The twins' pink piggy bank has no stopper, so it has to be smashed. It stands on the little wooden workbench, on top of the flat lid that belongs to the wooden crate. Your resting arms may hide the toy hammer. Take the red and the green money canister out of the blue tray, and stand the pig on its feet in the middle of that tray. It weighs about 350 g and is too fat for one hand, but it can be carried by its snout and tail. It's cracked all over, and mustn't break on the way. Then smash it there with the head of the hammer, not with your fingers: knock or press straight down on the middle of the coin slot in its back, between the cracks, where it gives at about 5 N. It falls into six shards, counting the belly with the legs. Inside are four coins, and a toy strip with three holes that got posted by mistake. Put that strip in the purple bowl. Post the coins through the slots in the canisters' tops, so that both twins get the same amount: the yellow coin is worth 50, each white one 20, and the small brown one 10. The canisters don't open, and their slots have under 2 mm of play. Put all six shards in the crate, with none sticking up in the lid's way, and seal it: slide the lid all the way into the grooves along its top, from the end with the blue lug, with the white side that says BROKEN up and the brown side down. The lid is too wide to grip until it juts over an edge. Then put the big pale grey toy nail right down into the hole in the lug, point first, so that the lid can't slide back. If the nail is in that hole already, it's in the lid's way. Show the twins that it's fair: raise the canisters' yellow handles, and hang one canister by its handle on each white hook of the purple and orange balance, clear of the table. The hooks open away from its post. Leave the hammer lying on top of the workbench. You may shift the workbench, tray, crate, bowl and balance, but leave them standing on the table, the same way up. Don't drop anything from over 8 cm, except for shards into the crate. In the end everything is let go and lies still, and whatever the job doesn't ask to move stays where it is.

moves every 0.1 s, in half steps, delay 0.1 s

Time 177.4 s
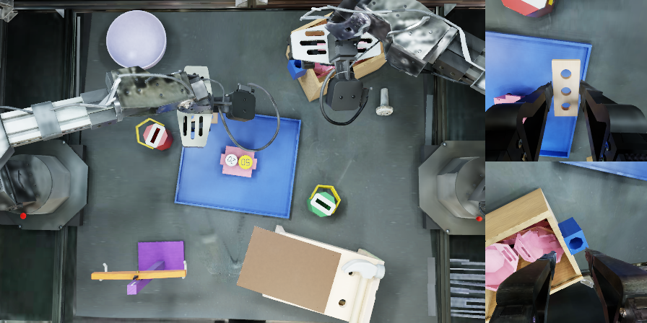C586 R529673315480598500402480497029 L467691293494600500499500600028

R481512472499526493500 L447492565502492499500
R479514473499524493500 L449494561502494499500
R476512473498526494500 L448494564502494499500
R477512475498528494500 L447494565502492499500
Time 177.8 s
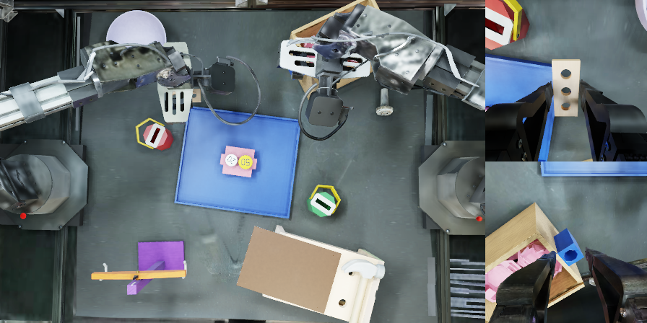C586 R526673309483599503402483513029 L458691304494600500495500600028

R477514475498526494500 L447494562502492499500
R477514475499526493500 L447494562502492499500
R476512473499526493500 L448492564502494499500
R476512473501526494500 L450492562502494499500
